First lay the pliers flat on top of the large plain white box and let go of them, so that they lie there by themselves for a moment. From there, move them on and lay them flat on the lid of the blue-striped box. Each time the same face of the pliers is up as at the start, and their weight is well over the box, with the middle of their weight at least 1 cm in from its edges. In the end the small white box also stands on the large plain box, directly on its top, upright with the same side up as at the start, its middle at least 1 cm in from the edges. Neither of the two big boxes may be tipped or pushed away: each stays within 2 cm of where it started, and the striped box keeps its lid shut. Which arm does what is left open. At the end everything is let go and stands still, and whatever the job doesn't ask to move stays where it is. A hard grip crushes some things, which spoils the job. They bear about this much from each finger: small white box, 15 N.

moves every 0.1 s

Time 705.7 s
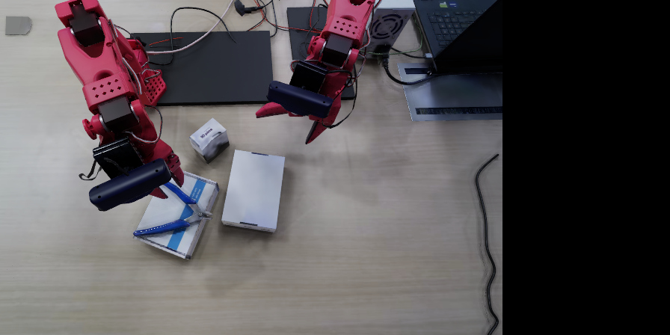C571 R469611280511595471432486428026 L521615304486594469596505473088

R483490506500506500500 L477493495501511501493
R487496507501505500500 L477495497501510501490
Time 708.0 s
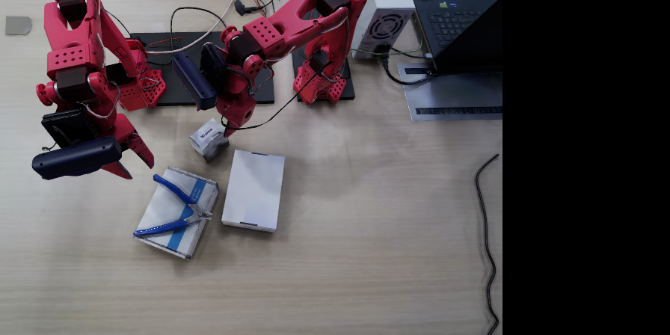C571 R457607286506595471421487440030 L488611307477596484574507433059

hold
hold
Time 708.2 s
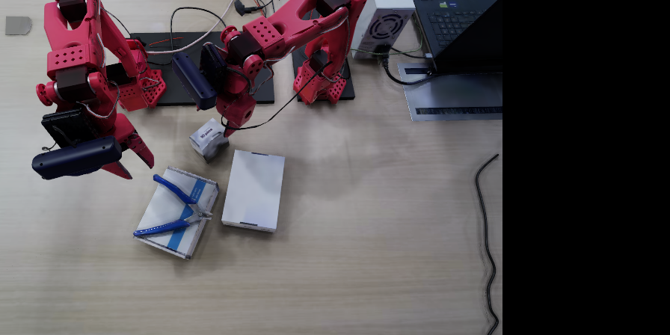C571 R457607286506595471421487440030 L488611307477596484574507433059

L494511497
L487523493
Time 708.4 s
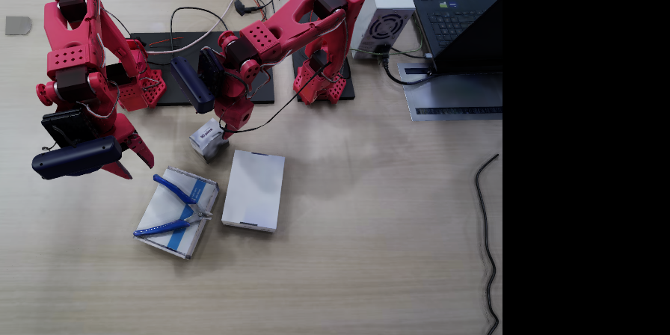C571 R457607286506595471421487440030 L487614306478596485574507433059

L491527495
L497523498
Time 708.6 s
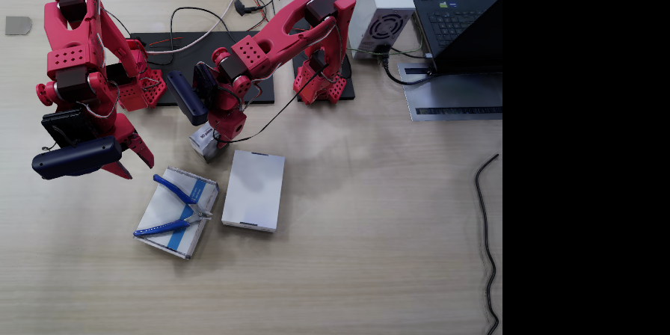C571 R457607286506595471421487440030 L485618304476596484574508433059

L496515505500502500495
L494510511501505499495
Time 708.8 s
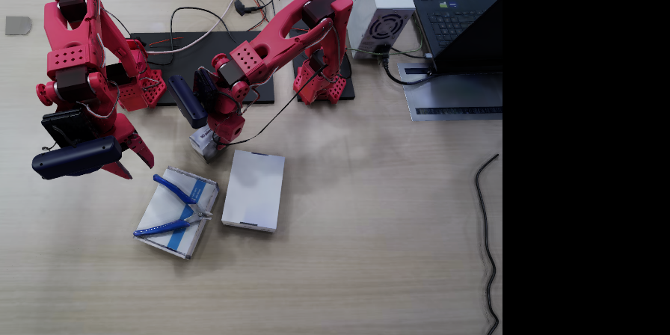C571 R457607286506595471421487440030 L484621306476596485572507431057

L495503507500504500489
L499502502500501500489
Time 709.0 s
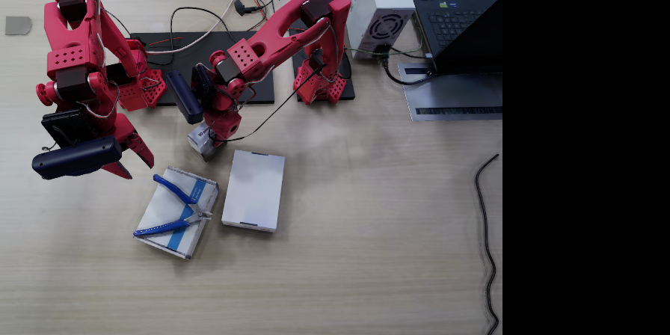C571 R457607286506595471421487440030 L483621307475596486570508429050

L500501500500499500489
L500501500500500500489
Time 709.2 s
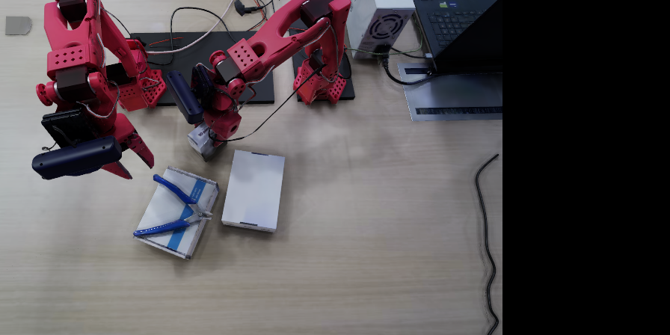C571 R457607286506595471421487440030 L483621307475596486570508429043

L501502500500500499489
L501501500500500500489
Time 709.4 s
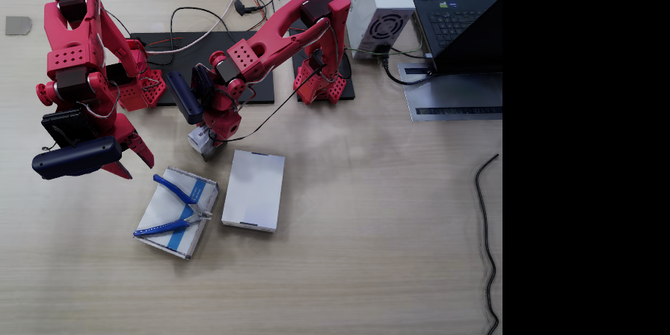C571 R457607286506595471421487440030 L483621307475596486570507429035

L500501500500500500489
L500500499500499500489
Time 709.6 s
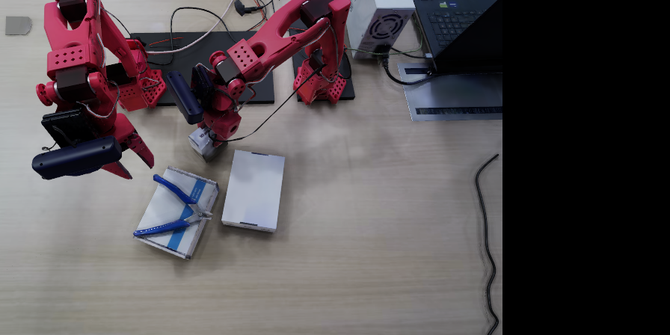C571 R457607286506595471421487440030 L483621307475596485570508429030

L500500500500500500489
L501501500500500500489
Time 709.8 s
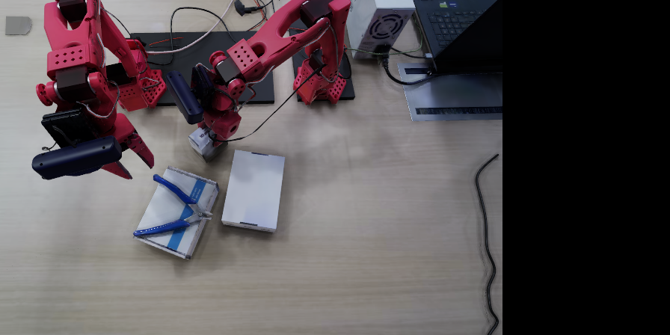C571 R457607286506595471421487440030 L483621307475596485570508429029

L501500500500500500495
L501501500500500500495
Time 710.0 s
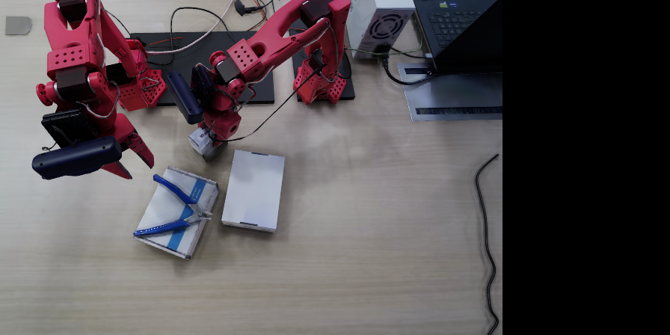C571 R457607286506595471421487440030 L483621307475596485570508429029

L501495501500500500495
L500489500500500500505
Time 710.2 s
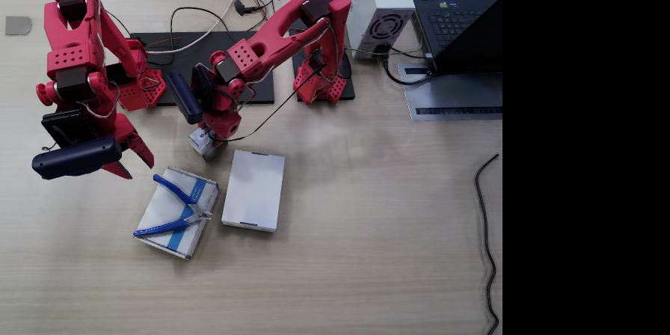C571 R457607286506595471421487440030 L483621307476596486570507429029

L500475500
L499462499
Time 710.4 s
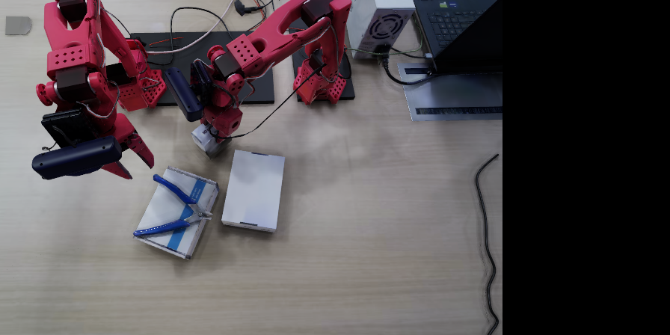C571 R457607286506595471421487440030 L484617308480597488571506429029

L496471498498499503500
L497488498498499503500
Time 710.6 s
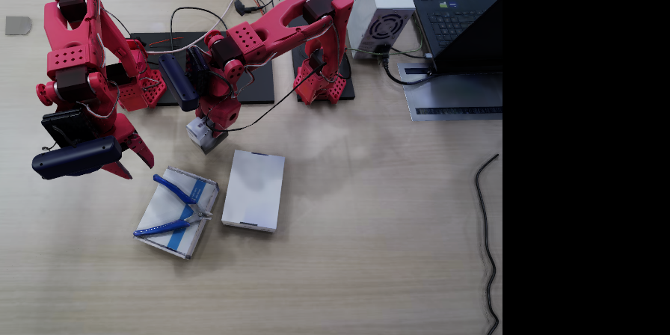C571 R457607286506595471421487440030 L483613307478597487571507429029

L499496499
L499496499
L499497499
L499496499
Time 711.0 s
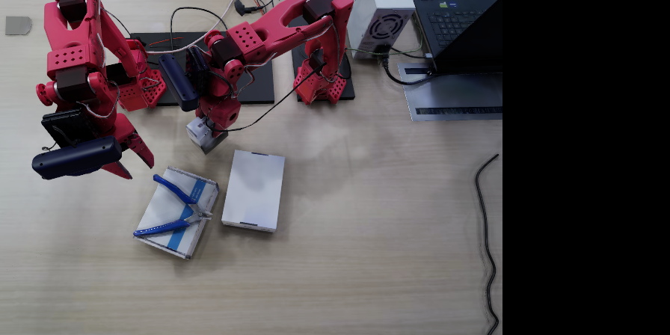C571 R457607286506595471421487440030 L483612307478597487571507430029

L500497500
L500498500
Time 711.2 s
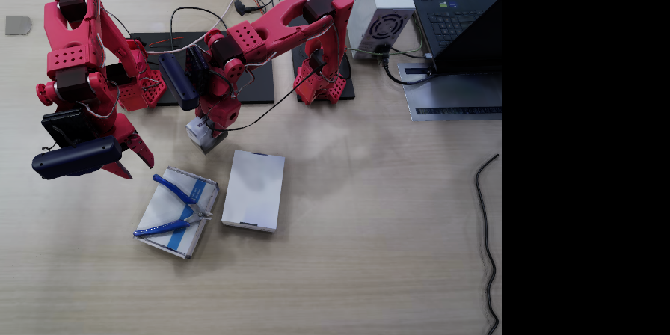C571 R457607286506595471421487440030 L483612307477596487571507430029

hold
hold
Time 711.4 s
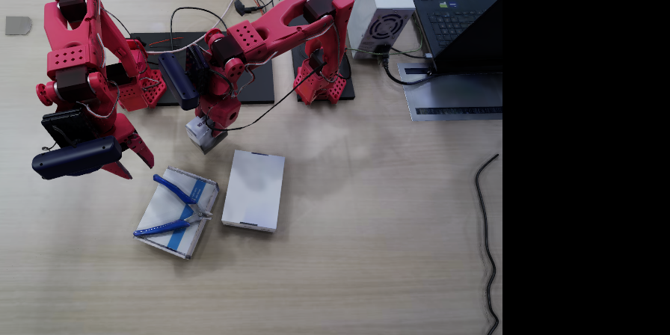C571 R457607286506595471421487440030 L483612307477596487571507430029

hold
L512490495500495500500
L524481491500491500500
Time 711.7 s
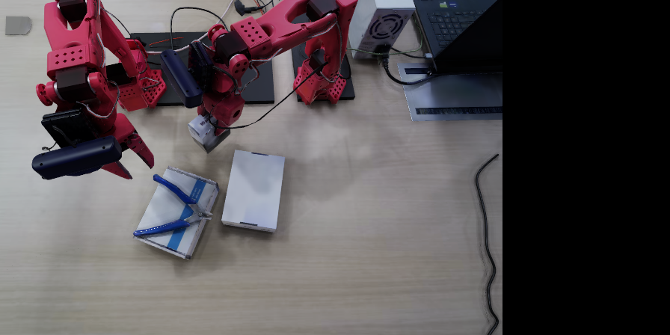C571 R457607286506595471421487440030 L486609306477596485573507432029

L530485485500486500500
L532495485501485499500
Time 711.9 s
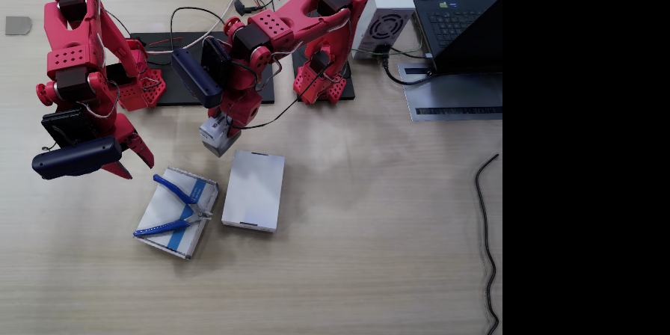C571 R457607286506595471421487440030 L492605303477596482580508440029

L521501491501490498500
L515503487501490499500
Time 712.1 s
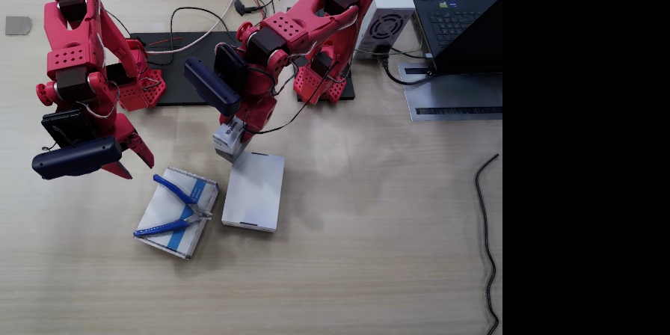C571 R457607286506595471421487440030 L496605300479596480584507447029

L518503478501486499500
L517504472501485499500
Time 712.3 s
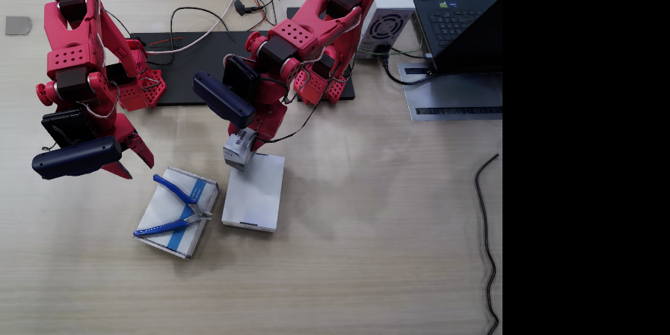C571 R457607286506595471421487440030 L500605296481596478589507456029

L510506475501489499500
L507504479501492499500
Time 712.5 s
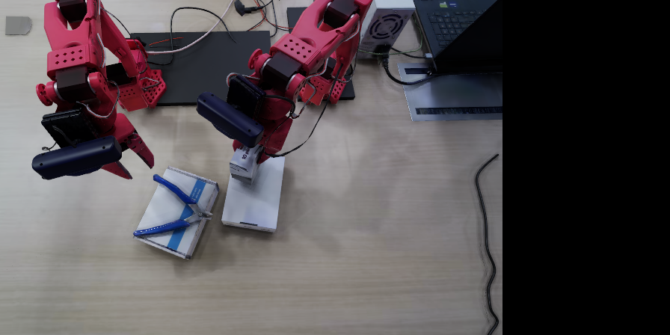C571 R457607286506595471421487440030 L502606291484596478593507463029

L505503483500494500500
L503503490500497500500
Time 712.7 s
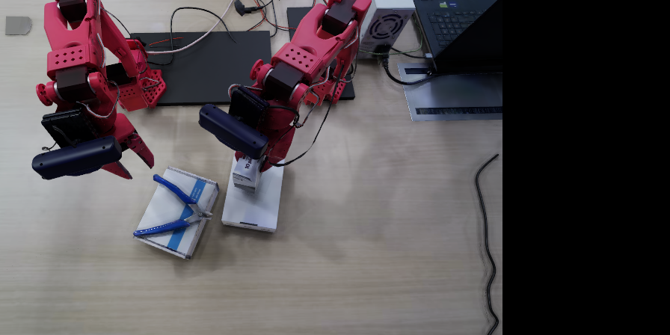C571 R457607286506595471421487440030 L503606288484596477594507466029

L502506493500498500500
L502509495
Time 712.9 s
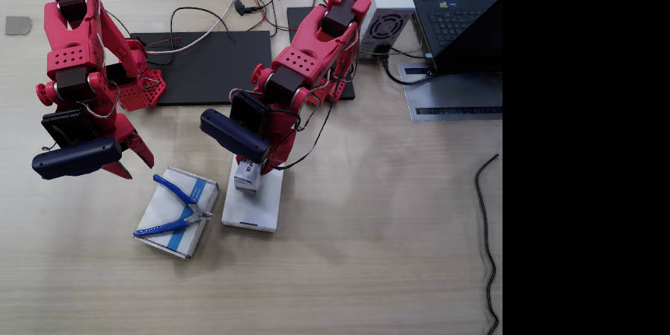C571 R457607286506595471421487440030 L503607287484596476594508468029

L501510495501499499500
L502510496
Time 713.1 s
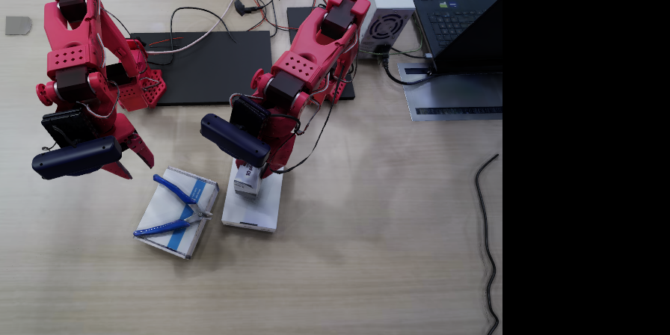C571 R457607286506595471421487440030 L503608286485596476595507469029

L502510496501499499500
L502509496
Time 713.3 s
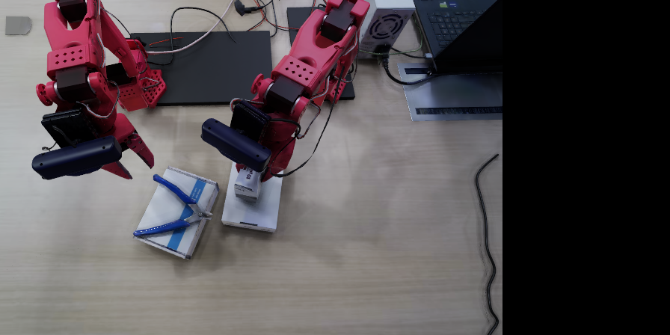C571 R457607286506595471421487440030 L503609285484596475595508469029

L503511498502498499500
L502508499
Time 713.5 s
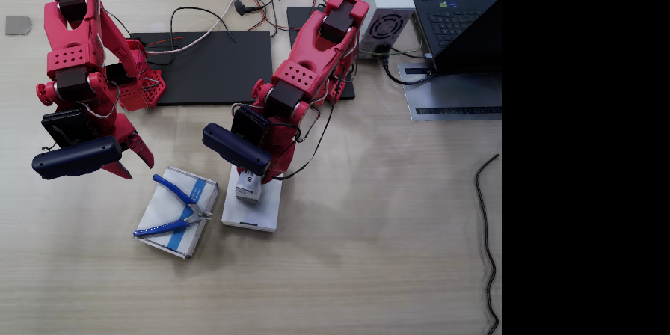C571 R457607286506595471421487440030 L503610284485596476595508470029

L501505500
L501504500
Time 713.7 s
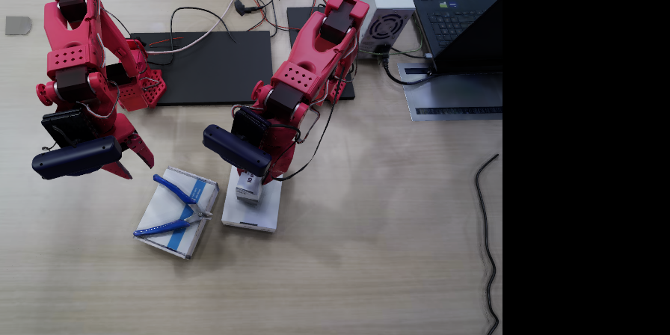C571 R457607286506595471421487440030 L503610284485596476595508470029

L501504500
L501503500
L501503500
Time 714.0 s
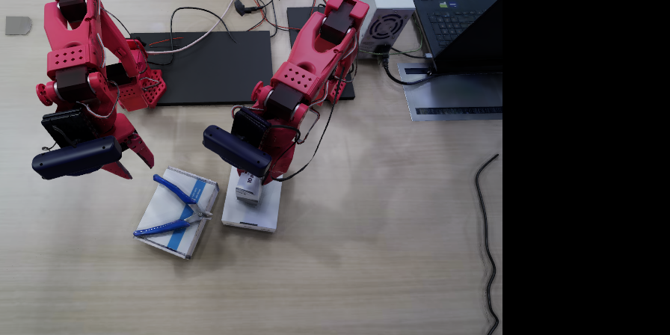C571 R457607286506595471421487440030 L503611284485596476595507470029

L501503500
L501502500
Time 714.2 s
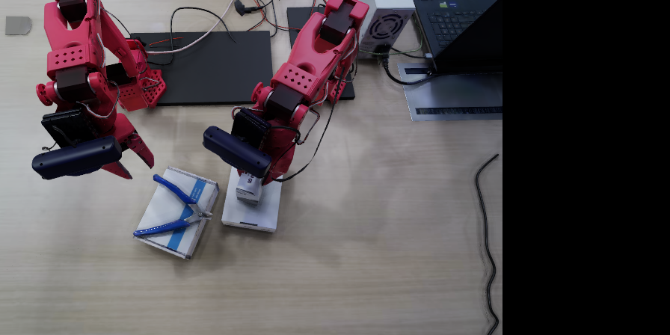C571 R457607286506595471421487440030 L503611284485596476595507471029

hold
hold
hold
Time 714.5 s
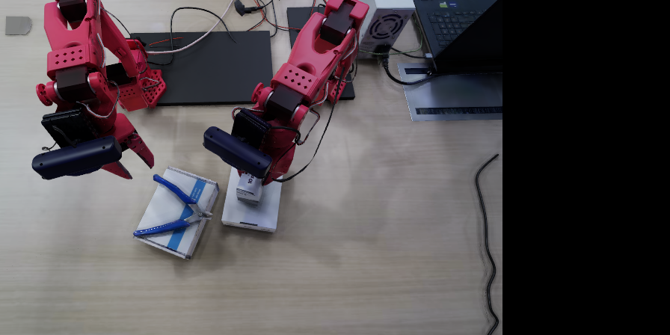C571 R457607286506595471421487440030 L503611284485596476595507471029

L500501501500501500514
L500500501500501500507
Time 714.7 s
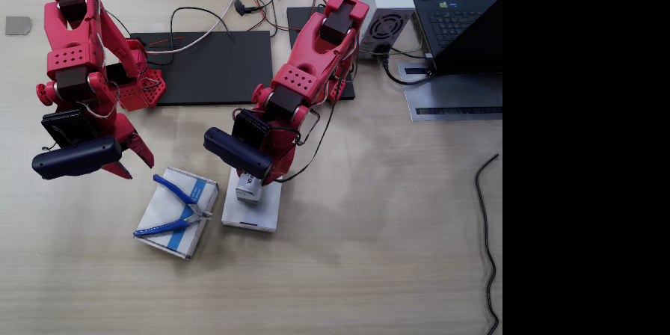C571 R457607286506595471421487440030 L504611284485596476595507471035

hold
hold
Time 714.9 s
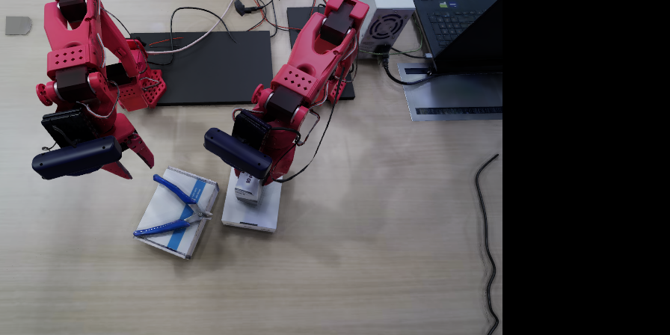C571 R457607286506595471421487440030 L504612284486596477595507471037

hold
hold
hold
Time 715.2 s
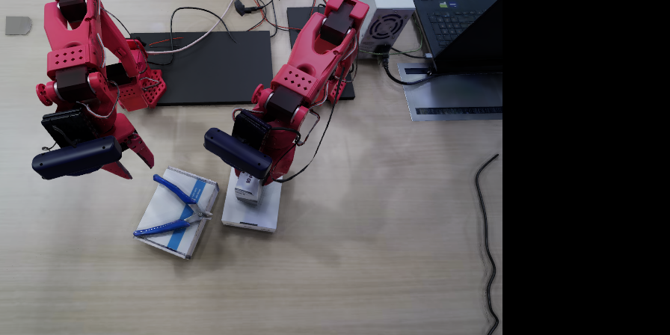C571 R457607286506595471421487440030 L504612284486596477595507471037

L504499498500498500512
L509498497500496500512
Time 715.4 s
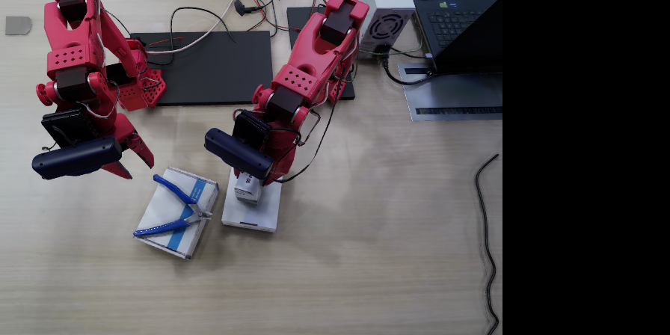C571 R457607286506595471421487440030 L504612284486596476596507472043

L508484498500496500509
L504471501
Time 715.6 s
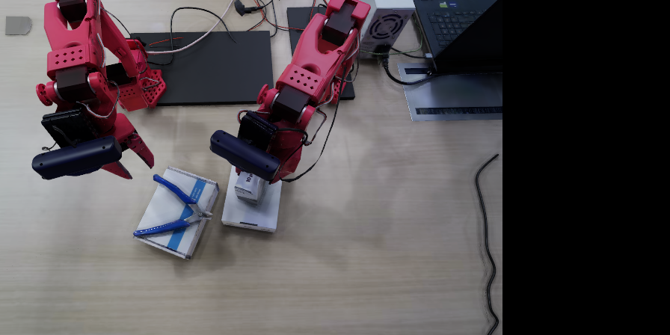C571 R457607286506595471421487440030 L506609285488597479596506474048

L503464505496500502500
L507465511495500503500
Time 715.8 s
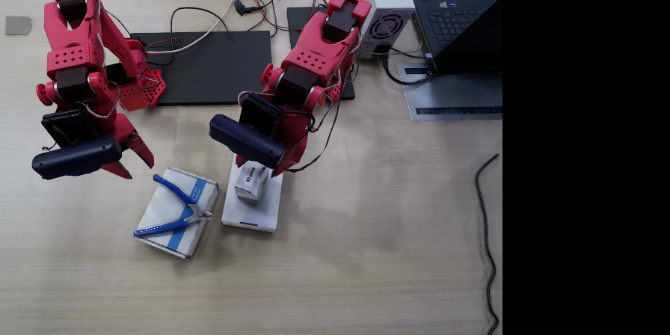C571 R457607286506595471421487440030 L507602286487596477596507474048

L505478507497500502500
L501492501
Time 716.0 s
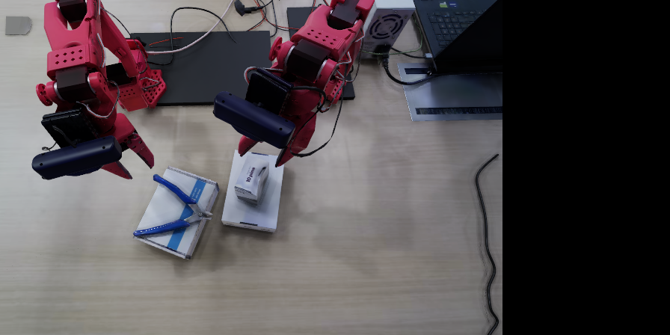C571 R457607286506595471421487440030 L508597287485595474596508474048

hold
hold
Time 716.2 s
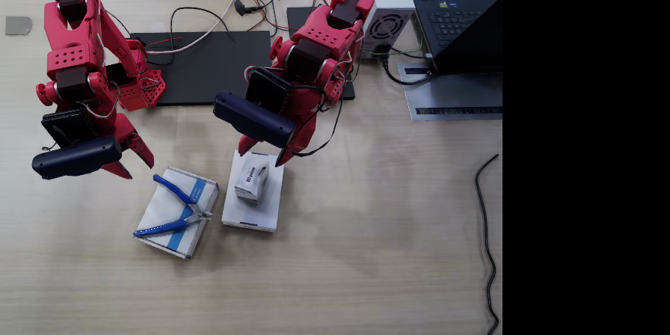C571 R457607286506595471421487440030 L508597287485595474596508474048

hold
hold
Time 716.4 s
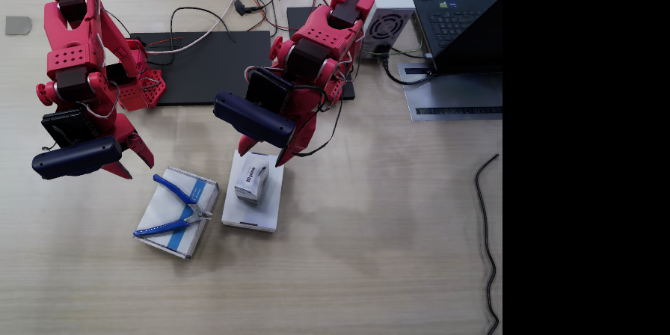C571 R457607286506595471421487440030 L508597287485595474596508474048

hold
hold
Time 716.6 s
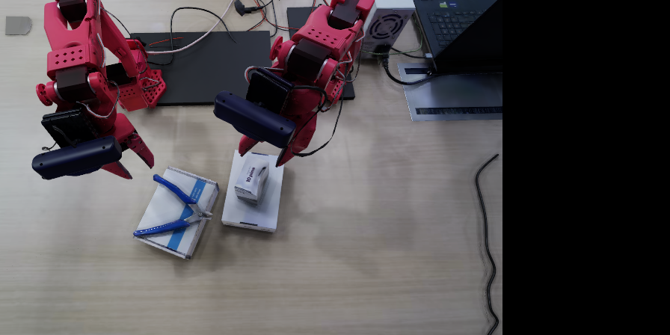C571 R457607286506595471421487440030 L508597287485595474596508474048

hold
hold
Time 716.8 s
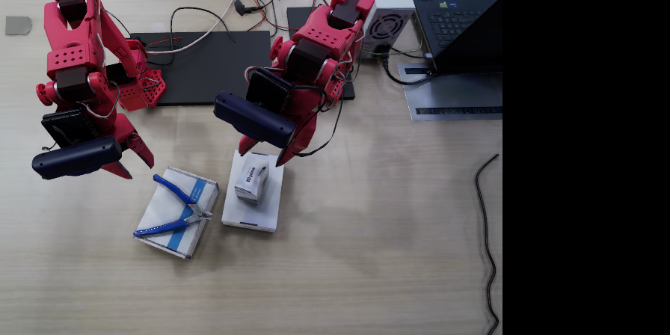C571 R457607286506595471421487440030 L508597287485595474596508474048

hold
hold
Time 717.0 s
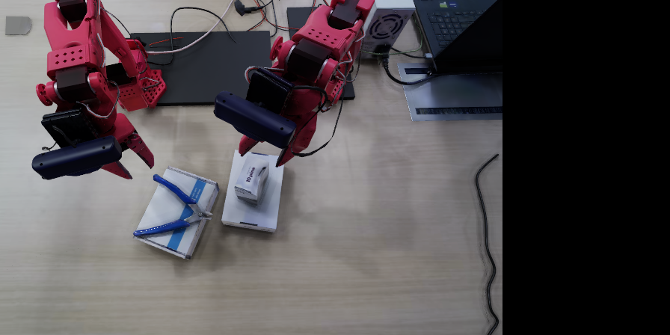C571 R457607286506595471421487440030 L508597287485595474596508474048

hold
hold
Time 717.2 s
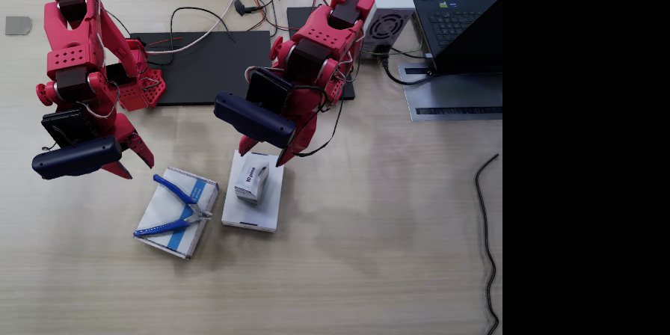C571 R457607286506595471421487440030 L508597287485595474596508474048

done
